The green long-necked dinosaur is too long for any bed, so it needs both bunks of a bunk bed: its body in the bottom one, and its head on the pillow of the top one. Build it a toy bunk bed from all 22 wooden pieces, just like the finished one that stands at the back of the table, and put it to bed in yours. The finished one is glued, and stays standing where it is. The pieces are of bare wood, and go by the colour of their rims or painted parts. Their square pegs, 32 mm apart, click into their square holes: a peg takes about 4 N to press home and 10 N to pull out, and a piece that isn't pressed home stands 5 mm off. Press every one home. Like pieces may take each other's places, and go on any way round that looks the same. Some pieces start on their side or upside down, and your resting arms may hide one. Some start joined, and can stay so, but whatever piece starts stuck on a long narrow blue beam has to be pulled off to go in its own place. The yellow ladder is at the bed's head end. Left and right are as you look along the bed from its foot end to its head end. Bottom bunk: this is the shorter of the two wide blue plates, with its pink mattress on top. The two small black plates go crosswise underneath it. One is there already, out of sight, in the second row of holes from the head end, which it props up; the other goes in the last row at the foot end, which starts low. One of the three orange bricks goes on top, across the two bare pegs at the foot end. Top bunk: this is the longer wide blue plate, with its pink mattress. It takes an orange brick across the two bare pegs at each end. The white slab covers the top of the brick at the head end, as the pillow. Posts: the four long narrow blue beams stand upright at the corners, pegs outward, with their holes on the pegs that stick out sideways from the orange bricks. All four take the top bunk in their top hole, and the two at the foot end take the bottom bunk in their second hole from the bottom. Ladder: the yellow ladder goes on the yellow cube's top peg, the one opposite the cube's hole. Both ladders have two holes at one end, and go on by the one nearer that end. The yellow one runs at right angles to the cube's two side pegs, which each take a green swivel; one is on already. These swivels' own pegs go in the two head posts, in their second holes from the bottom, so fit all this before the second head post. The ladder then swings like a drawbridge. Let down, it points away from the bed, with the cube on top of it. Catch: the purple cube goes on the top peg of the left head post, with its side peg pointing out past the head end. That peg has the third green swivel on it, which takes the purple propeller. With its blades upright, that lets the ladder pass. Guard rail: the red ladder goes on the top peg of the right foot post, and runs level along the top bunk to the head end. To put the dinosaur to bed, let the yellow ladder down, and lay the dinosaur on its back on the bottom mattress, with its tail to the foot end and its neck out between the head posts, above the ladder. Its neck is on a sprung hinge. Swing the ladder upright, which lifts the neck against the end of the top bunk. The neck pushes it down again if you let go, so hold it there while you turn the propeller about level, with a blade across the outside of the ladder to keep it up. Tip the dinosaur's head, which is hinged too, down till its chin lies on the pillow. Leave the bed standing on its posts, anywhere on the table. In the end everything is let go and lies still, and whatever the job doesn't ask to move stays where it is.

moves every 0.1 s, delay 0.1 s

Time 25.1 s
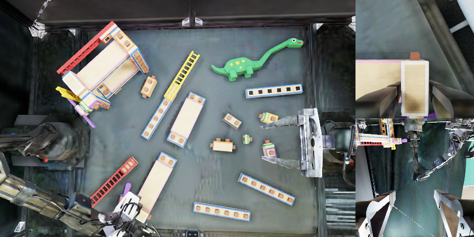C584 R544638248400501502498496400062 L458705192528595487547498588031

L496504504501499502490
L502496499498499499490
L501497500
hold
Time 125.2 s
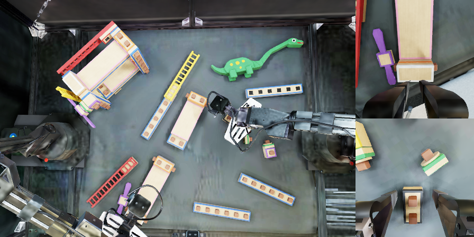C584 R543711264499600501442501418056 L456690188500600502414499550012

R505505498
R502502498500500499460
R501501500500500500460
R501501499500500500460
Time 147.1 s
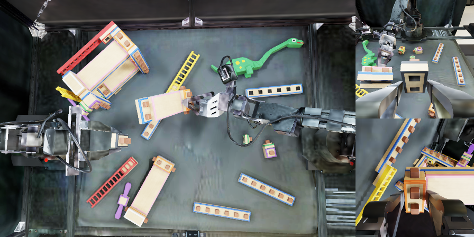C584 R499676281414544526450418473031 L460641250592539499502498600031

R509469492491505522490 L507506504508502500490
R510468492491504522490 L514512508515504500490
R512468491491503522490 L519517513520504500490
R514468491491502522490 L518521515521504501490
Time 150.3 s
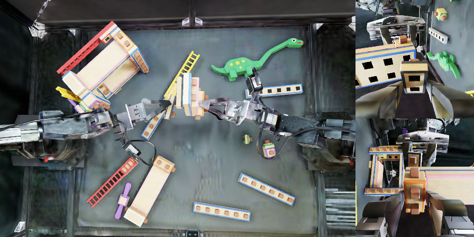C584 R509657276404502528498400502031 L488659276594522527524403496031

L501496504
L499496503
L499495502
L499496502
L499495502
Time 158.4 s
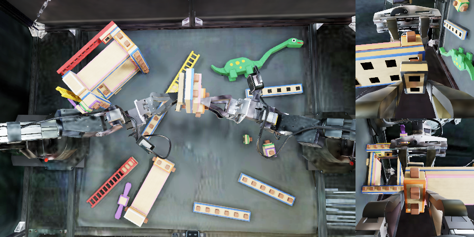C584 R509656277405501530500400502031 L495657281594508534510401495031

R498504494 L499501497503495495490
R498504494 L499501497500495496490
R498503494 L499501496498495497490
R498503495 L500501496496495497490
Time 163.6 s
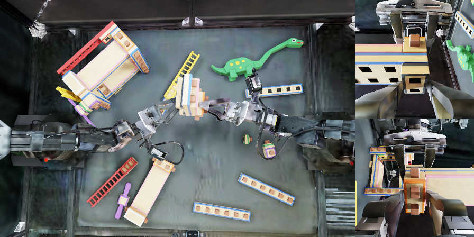C584 R509658275404503528497400501031 L497659278588500547500400500031

R500499502 L500499501500500500524
R500499502 L500499501500500500520
hold
hold
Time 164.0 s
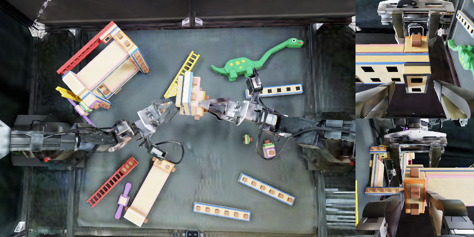C584 R509658276404503529497400502031 L496659279588499547499400499053

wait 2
L491501495
L484501491
L481501488
L488502489
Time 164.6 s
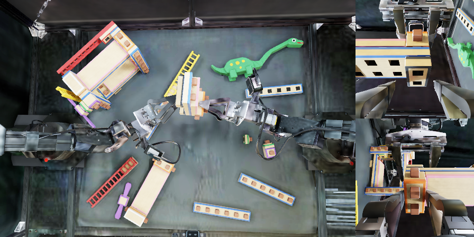C584 R509658276404503529497400502031 L492659278588499548499400500053

L490502491
L490503492
L490503491
L492503491
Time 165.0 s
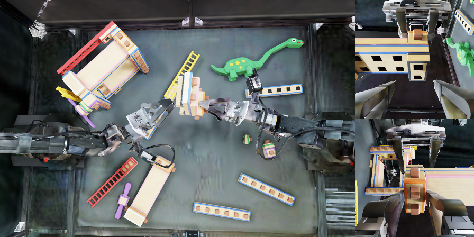C584 R509658276404503529497400502031 L489658276588499548499400500053

L492503492
L492503493
L492503492
L494503493
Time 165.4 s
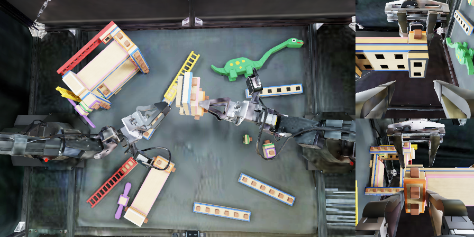C584 R509658276404503529497400502031 L486659274588499548499400500053

L497503495
L499503496
L500503497
L500504497
L500503497
L500503497
L500502498
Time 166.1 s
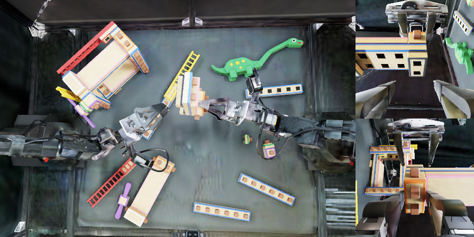C584 R509658276404503529497400502031 L486659273588499548499400500053

L500502499
hold
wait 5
L500485503501505502500
L501471507501511505500
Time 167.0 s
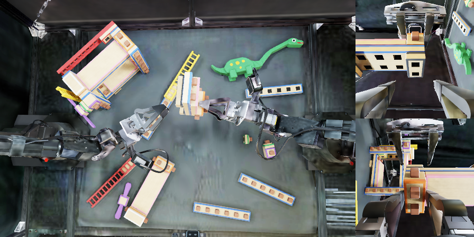C584 R509658276404503529497400502031 L486659272589500545501400499053

L499473509501508504500
L492473515504506505500
L488468514506507507500
L489471515505505505500
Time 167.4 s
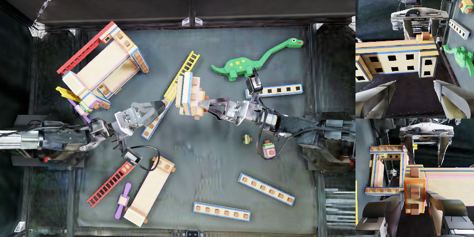C584 R509658276404503529497400502031 L483650275593507535509401495053

L483476519506502507500
L478479520507500509500
L474479523507499509500
R494500498505498497490 L471482525505496509500
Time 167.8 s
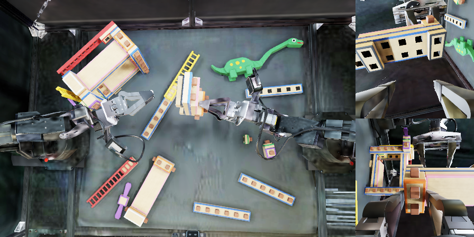C584 R509658276404503529497400502031 L476644281593514534520403487053

R489503497509498493490 L468487525505495511500
R485503496511498491490 L466489526504493511500
R488505497507499493490 L477490519502494507500
R487506495507498493490 L476493518502493507500
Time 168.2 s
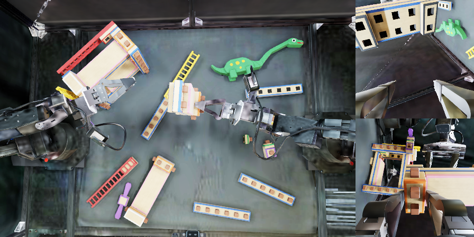C584 R506657275404506528491401492031 L466641288589523539531406483053

R485507492509496492490 L471494518502491509500
R483507490511496490490 L464494523503489511500
R488505492507497493490 L474494518504491508500
R488506491507497493490 L473495516502491507500
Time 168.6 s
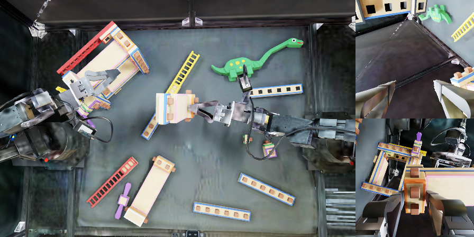C584 R501659274404512526483404480031 L455641293582532547543411485053

R486506491509496492490 L469495516501490507500
R483506489510495491490 L462496519501488509500
R481506486512493489490 L475496515501491506500
R479506484515492488490 L489496508500495503500
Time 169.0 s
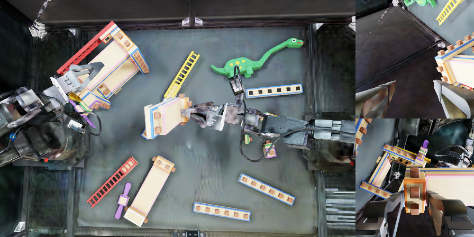C584 R497660271404518523475409468031 L445641297573538556553416489053

R478506481516491488490 L498495503
R479506479516490488490 L500494502
R480505479516489488490 L501494502
R481505479516489488490 L501494501
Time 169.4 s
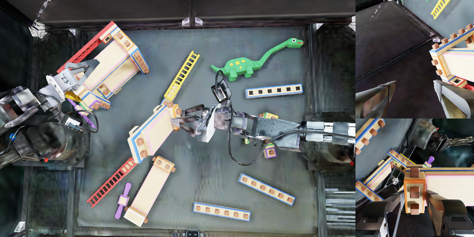C584 R490662265406529517467424443031 L443641299571539558554417490053

R482505478515488489490 L501496501
R483505477515488489490
R484504477515487490490
R485504476514486490490 L501502501
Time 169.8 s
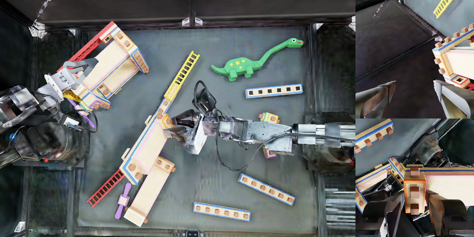C584 R485664259408537511467441426031 L443639299571539559554416490053

R486503475514486491490
R487503475515485491490
R488501474515484492490
R489501474515483492490
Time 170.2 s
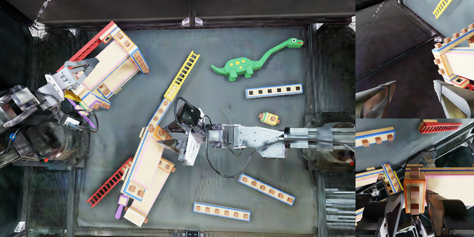C584 R481666252411546504475460412031 L443640299571539558554416491053

R490501474513483493490
R491501474509484493490
R492501473508485494490
R493501472510484494490
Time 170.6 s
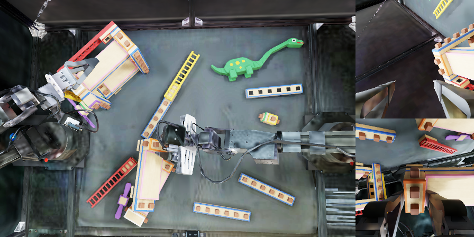C584 R478667244417555495495483402031 L443640299571539559554416491053

R494501472511483494490
R495500473511482495490
R497499481506488497490
R498499482505490497490
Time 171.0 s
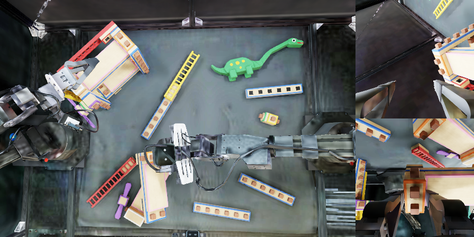C584 R477668238422561488513497401031 L443640299571539559554416491053

R498499483505491497490
R498499482505490497490
R499498484503492498490
R499498486502493499490
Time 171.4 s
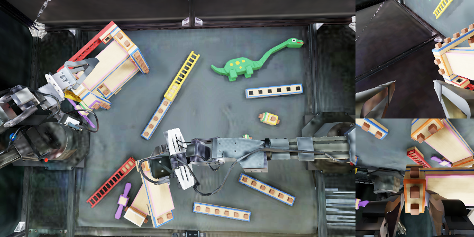C584 R477669233426565484526506404031 L443640299571539559554416491053

R499499487502493499490
R499498486503493498490
R500499484503492498490
R499498485503493498490
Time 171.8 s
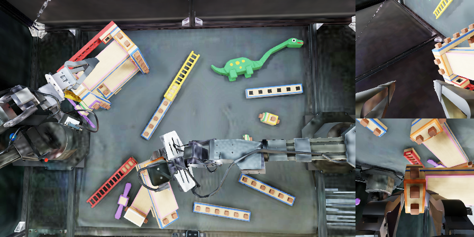C584 R477670231428567481535511407031 L443640299571539559554416491053

R499498489500496499490
R499497492
R499496493
R500496494
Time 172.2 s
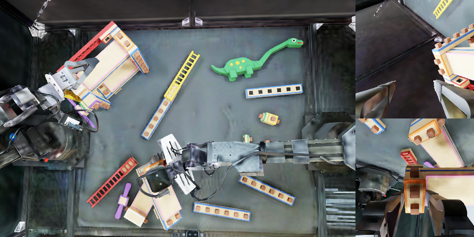C584 R477670230430568480538513409031 L443640299571539559554416491053

R500496494
R500497495
R500498496
R500498497
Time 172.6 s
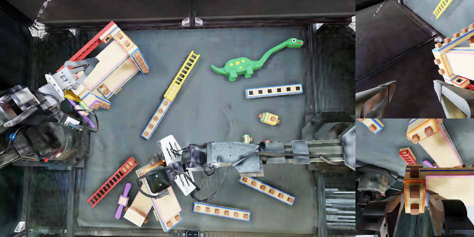C584 R477669229430568479538512408031 L443640299571539559554416491053

hold
hold
hold
hold
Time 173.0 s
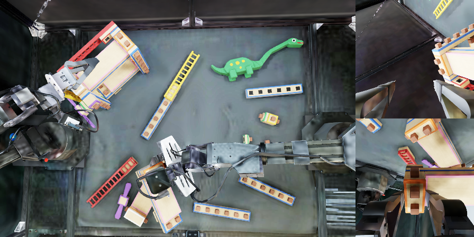C584 R477669228430568479538511408031 L443640299571539559554416491053

R500501494504493499490
R501503487509487498490
R502504482512482497490
R504506480512480496490
R504506481512479496490
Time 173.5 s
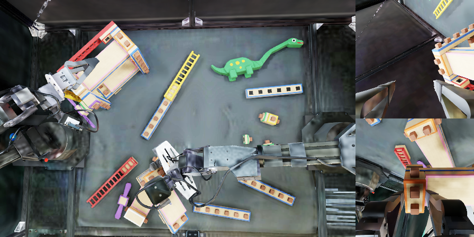C584 R477669224435571475552519417031 L443640299571539559554416491053

R504507484512480497490
R505508485512480497490
R506508485512479497490
R507507485511479497490
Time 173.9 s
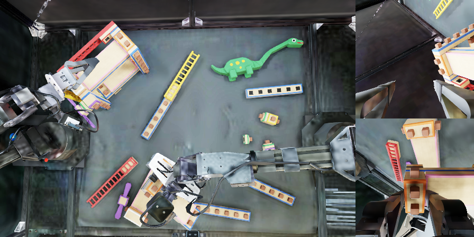C584 R479671218445578470574529439031 L443640299571539559554416491053

R507508486511479497490
R507509487511479497490
R508511488511479496490
R509511490510479496490
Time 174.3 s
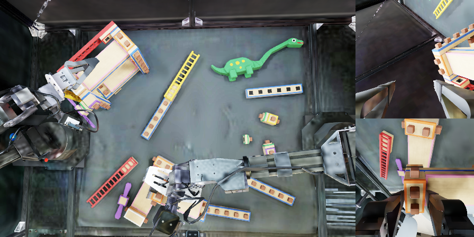C584 R481674214455583468587533463031 L443640299571539559554416491053

R509512491510479497490
R509512492510479497490
R510512492510478496490
R510513494510478496490
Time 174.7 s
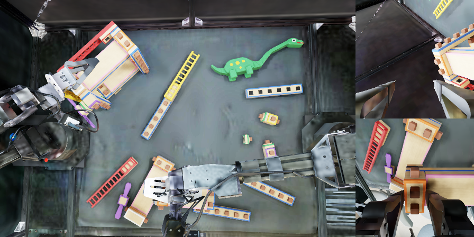C584 R484677211466588468594533491031 L443640299571539559554416491053

R510514496510478496490
R511514496510478495490
R512514497509479495490
R513514497509478495490
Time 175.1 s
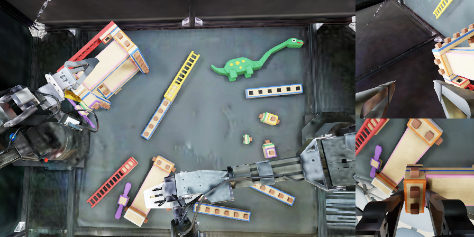C584 R486680210476592470594530516031 L443640299571539559554416491053

R512513498509478495490
R513514500508478494490
R513512500508478494490
R514512501507477494490
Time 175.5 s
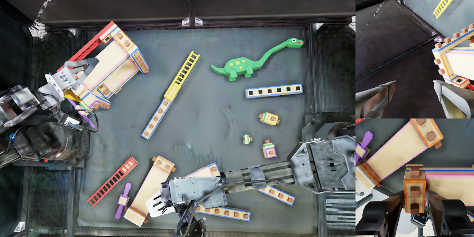C584 R490685209489596475586522546031 L443640299571539559554416491053

R514512500507477494490
R514512501507477493490
R515511501506477493490
R515510502506477492490
